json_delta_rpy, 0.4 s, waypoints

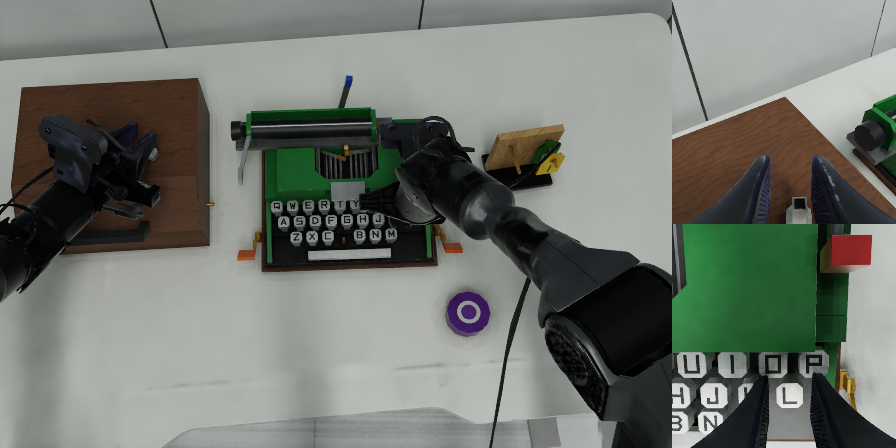R 384 -140 63, 21 0 -98, -3 -100 0, 20. L 468 197 147, 80 -48 -37, -52 -86 -1, 20. Camera 23 -17 946, 37 -2 -93, -7 -100 0

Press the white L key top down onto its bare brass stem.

{"right": {"rotation": {"roll": 0.0, "pitch": -0.1, "yaw": 0.1}, "grip": 0.19}, "left": {"position": {"x": -2.5, "y": -3.1, "z": -15.5}, "rotation": {"roll": -0.1, "pitch": 0.2, "yaw": 1.0}, "grip": 0.21}}
